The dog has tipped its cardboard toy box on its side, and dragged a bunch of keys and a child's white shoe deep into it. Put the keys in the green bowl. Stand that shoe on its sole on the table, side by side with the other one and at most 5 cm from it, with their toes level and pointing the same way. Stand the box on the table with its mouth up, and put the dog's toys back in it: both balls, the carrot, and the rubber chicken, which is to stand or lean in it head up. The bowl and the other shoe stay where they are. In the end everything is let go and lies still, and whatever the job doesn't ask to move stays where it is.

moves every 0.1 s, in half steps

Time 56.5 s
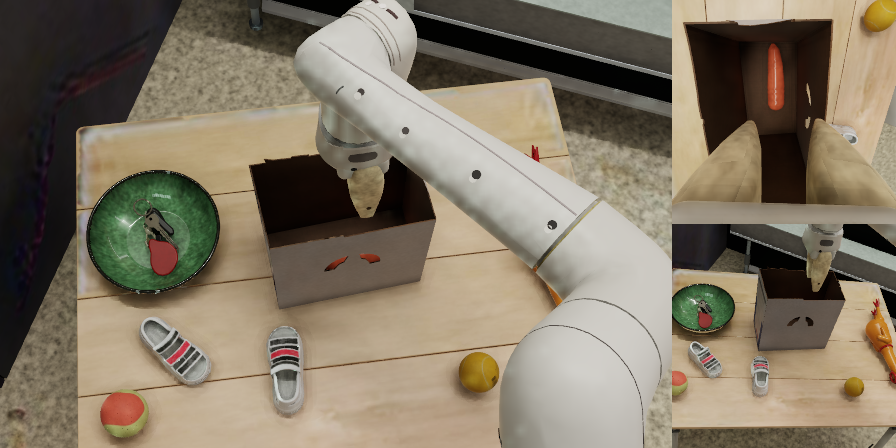C568 R507752364503599490518490402052e553670291

hold
hold
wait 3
R462498482500480500500e490494498
R384494436504438499500e467478493
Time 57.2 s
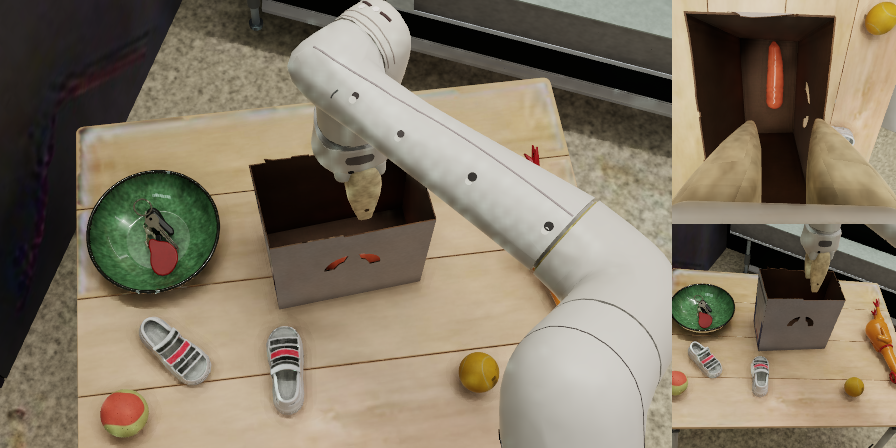C568 R502752362505599491530490405052e552669291

R325488390507406497500e446462486
R349484400507420497500e451466487
R430488453504464499500e477484492
R483496489502492500500
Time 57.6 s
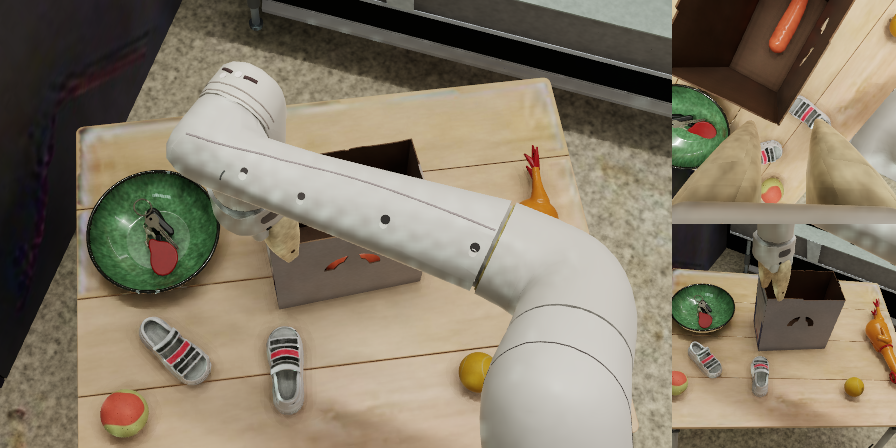C568 R480750347509600497566492425052e545665289

hold
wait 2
R462528484500482500500e482510511
R374596438500442500500e435538539
R278668365495396503500e381574565
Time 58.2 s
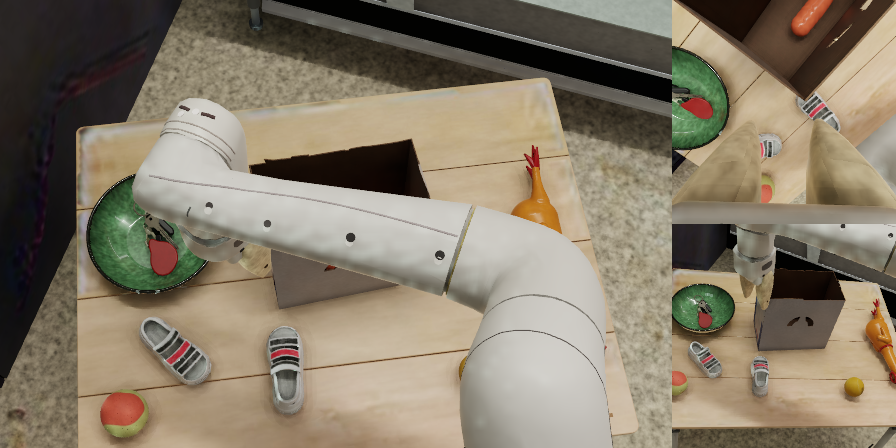C568 R463763340508600501585494447052e538669293

R341618391493426503500e412554545
R344612357493422507500e403558536
R327624322498402514500e388568533
R375588349493434507500e414554523
